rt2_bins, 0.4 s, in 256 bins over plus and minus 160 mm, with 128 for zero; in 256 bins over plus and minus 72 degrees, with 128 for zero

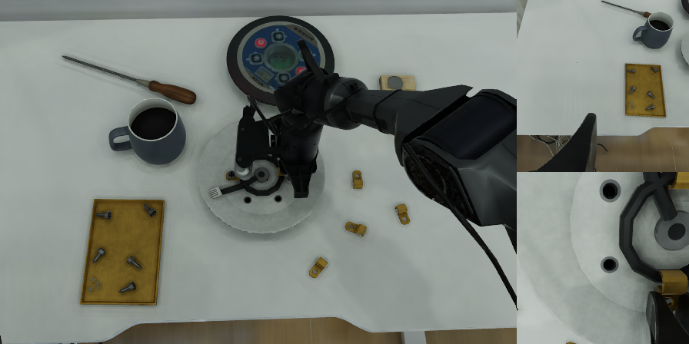R 370 -55 50, -1 0 -100, 100 0 -1, 14. L 82 306 354, 75 -2 -66, -1 -100 2, 100. Camera 8 34 863, 41 -4 -91, -5 -100 2

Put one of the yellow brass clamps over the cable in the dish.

0 128 129 129 128 128 128 255 128 128 128 128 128 128 0
